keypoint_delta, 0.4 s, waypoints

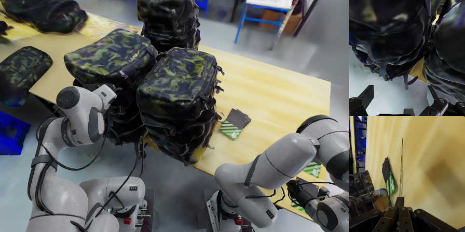R 601 1066 244, -19 57 80, 10 82 -56, 2. L -293 730 473, 3 90 44, 100 -3 -1, 88. Camera 1250, -1 85 53, 100 1 0

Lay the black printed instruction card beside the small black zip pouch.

R535517444502502499501495504 L500500500505500500496500500
